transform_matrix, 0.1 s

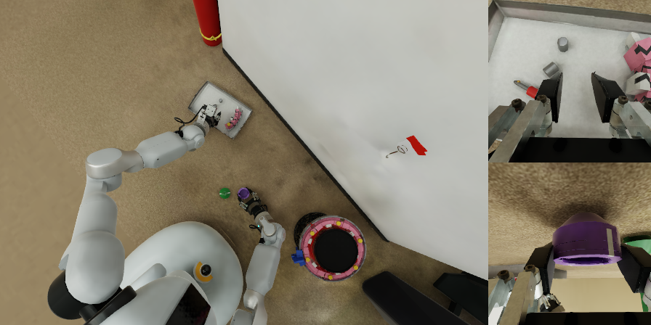R 328 110 24, 4 74 -67, -100 5 0, 58. L 500 511 65, 59 27 -77, 40 -92 -1, 34. Camera 382 164 1267, 4 5 -100, 76 -65 0
right matrix: -0.036 -0.999 0.040 0.328 -0.666 0.054 0.744 0.110 -0.745 0.000 -0.667 0.024; gripper: 0.058
left matrix: 0.704 0.402 0.585 0.500 0.301 -0.916 0.266 0.511 0.643 -0.011 -0.766 0.065; gripper: 0.034

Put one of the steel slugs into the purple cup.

right matrix: -0.036 -0.999 0.040 0.328 -0.665 0.053 0.745 0.110 -0.746 0.000 -0.666 0.024; gripper: 0.045
left matrix: 0.682 0.441 0.583 0.510 0.330 -0.897 0.293 0.522 0.652 -0.007 -0.758 0.064; gripper: 0.035
